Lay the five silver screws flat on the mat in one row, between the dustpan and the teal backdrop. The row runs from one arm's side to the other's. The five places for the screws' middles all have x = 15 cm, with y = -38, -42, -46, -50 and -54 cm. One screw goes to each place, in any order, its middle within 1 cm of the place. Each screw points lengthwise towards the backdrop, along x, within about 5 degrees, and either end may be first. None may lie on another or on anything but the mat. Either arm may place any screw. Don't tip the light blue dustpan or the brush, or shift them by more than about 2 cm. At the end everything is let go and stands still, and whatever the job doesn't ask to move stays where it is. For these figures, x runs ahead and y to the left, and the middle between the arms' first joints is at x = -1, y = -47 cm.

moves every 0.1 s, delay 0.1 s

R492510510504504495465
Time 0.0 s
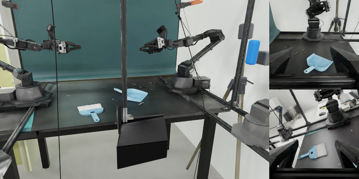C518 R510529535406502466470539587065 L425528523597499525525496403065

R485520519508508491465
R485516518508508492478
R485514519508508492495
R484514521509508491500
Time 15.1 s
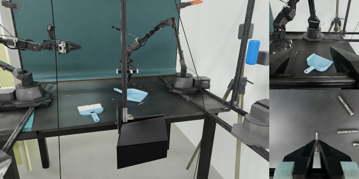C518 R486596581499600499599501511003 L425528523597499525525496403065

R478507491500496499500
R481507492500497499500
R485506493500497499500
R489508495500497499500
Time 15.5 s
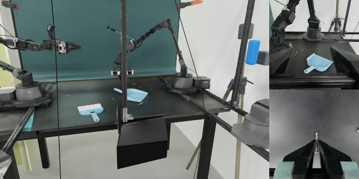C518 R478597578500600499599500515003 L425528523597499525525496403065

R492508496500497500500
R494509497500497500500
R494508498500496500500
R495507498500496500500
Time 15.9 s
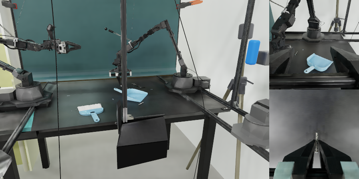C518 R475600576500600499599500517003 L425528523597499525525496403065

R496507498500496500500
R498508499500496500500
R499506500500497500500
R500504500
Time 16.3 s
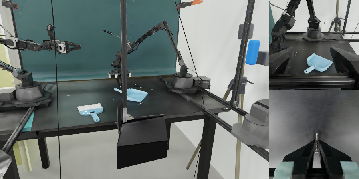C518 R474602576500600499598500520003 L425528523597499525525496403065

R500502500
R500502500
hold
hold
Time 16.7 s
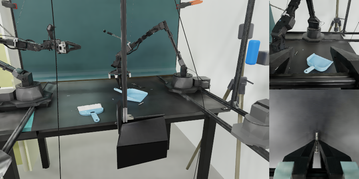C518 R474602576500600499598500521003 L425528523597499525525496403065

hold
hold
R499503499
R500506499
R500505499500499500524
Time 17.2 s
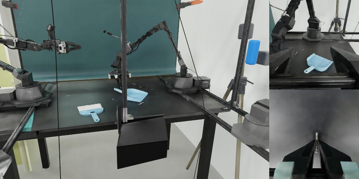C518 R474603576500600499598500522003 L425528523597499525525496403065

R500503499500499500524
R501494500500500500515
R500487500
R508480506500493500500
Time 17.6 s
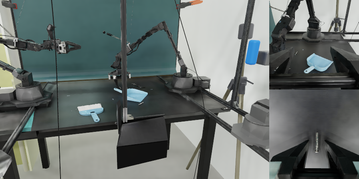C518 R474604576501600499597499523026 L425528523597499525525496403065

R514473513500486501500
R523477522500484502500
R532486530500487500500
R531493529500491500500
